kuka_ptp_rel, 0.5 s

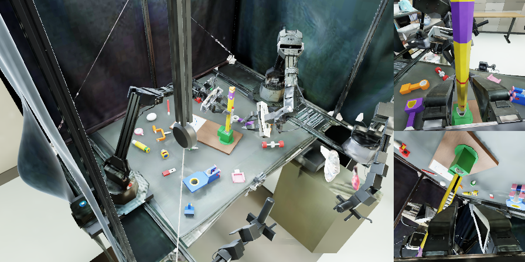R joints 42 19 8 -49 84 -92, -135 -82 155, 69 35 -63, -68 59 -43, 19. L joints 17 36 -12 99 -87 -66, -62 -64 199, -95 -28 -16, -28 96 1, 21. Camera -682 661 1017, 54 -46 -71, -66 -75 0

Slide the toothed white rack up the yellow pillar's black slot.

L: PTP_REL {A1 -0.07, A2 0.01, A3 0.13, A4 -0.02, A5 0.06, A6 0.17}
L: GRIP(0.0)
